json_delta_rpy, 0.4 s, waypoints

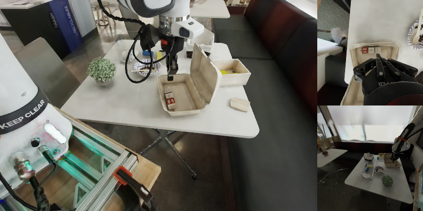R 402 -175 105, -2 1 -100, 81 59 -1, 0. Camera -40 -398 442, 60 38 -70, 51 -86 -2

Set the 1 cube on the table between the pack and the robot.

{"arm": {"position": {"x": -19.7, "y": -9.1, "z": -41.0}, "rotation": {"roll": -0.6, "pitch": -0.3, "yaw": 2.9}, "grip": 0.01}}
